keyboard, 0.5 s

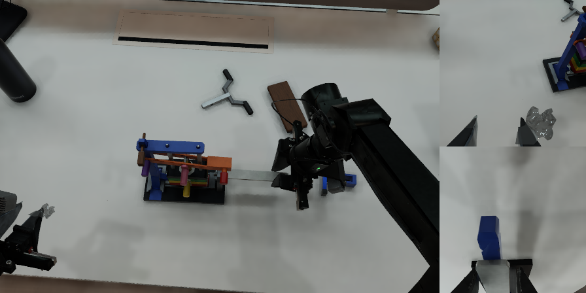R 110 704 265, -43 90 -2, -4 -4 -100, 30. L -279 556 152, 18 58 80, 97 0 -23, 32. Camera 765, 0 91 42, 100 0 0

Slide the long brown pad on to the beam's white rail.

R> d9 r21 s1
